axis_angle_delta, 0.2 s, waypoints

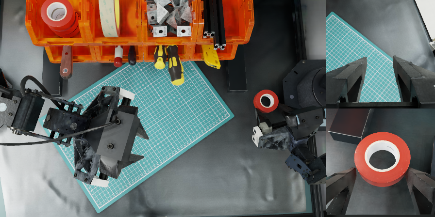R -44 -311 60, 78 17 -60, 22 -98 0, 53. L -139 23 282, -20 -66 -72, -96 29 -1, 28. Camera -165 1 800, 17 -4 -98, -3 -100 4

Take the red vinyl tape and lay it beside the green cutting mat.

right position: 0.3 -0.1 0.1; rotation: 0.03 -0.92 -0.39 0.5; gripper: 3.8
left rotation: -0.19 0.97 0.13 0.1; gripper: 2.8
